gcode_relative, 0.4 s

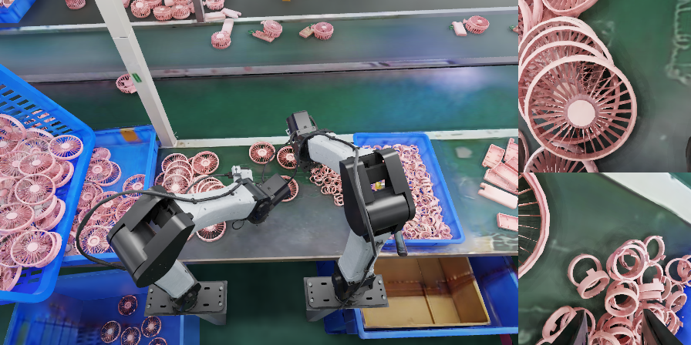R 389 -182 63, 43 -35 -83, 29 -82 50, 33. L 251 93 64, 53 42 -74, 19 -90 -38, 97. Camera -119 3 825, 52 0 -86, -3 -100 -2

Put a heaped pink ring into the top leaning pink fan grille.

T1 G91 G1 X0.0 Y0.1 Z-0.3 A-0.3 B-0.2 C0.1 S32.4
T2 G91 G1 X4.0 Y5.5 Z-8.9 A0.2 B-0.2 C0.2 S98.1
